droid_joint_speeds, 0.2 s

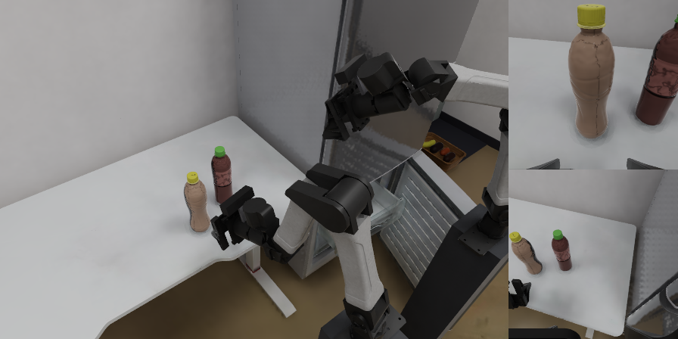R joints 52 104 113 -50 30 20, 342 67 368, 80 21 -56, 28 -96 4, 74. L joints 13 112 34 59 1 0, 435 348 91, 93 20 -32, 21 -98 1, 74. Camera -139 645 913, 60 -42 -68, -58 -82 -1

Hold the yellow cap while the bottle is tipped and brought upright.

[-0.01, 0.01, 0.03, -0.01, -0.01, -0.01, 0.00, -0.03, -0.19, 0.17, 0.05, -0.08, -0.03, 0.00]
